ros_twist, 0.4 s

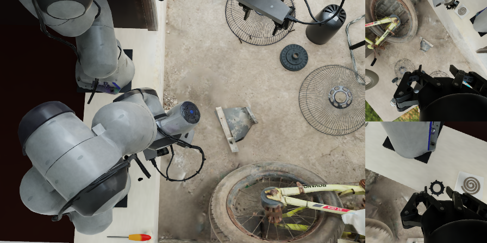R 134 -61 193, -41 -16 -90, -38 93 0, 65. L 471 244 513, -1 -28 -96, -82 55 -15, 88. Camera 245 -194 1438, 1 17 -99, 100 1 1

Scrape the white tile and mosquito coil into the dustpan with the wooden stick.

right_twist: {linear: {x: 0.027, y: 0.007, z: 0.080}, angular: {x: 0.00, y: 0.01, z: 0.00}}
right_gripper: {position: 0.065}
left_twist: {linear: {x: 0.000, y: 0.000, z: 0.000}, angular: {x: 0.00, y: 0.00, z: 0.00}}
left_gripper: {position: 0.088}
